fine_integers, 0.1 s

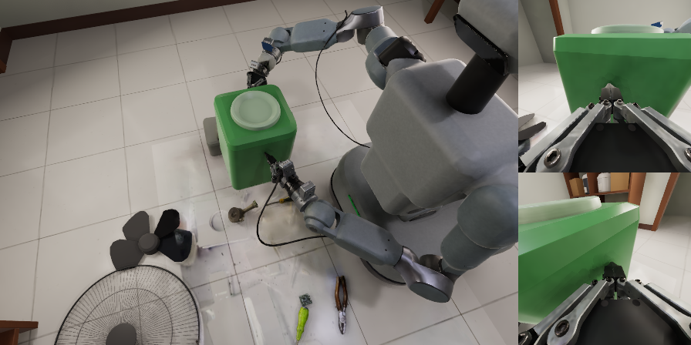R 343 -530 404, 69 63 -35, 67 -74 0, 0. L 341 -251 398, 30 -95 -5, -95 -30 1, 0. Camera 523 267 1218, -14 -48 -87, -96 29 0
34303,-53037,40384,-21421,-8270,-14793,0,34089,-25146,39815,14691,-10746,13984,0

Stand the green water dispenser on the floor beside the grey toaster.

34323,-51386,40211,-20784,-8769,-14702,0,32897,-28921,41448,13988,-10617,14155,0
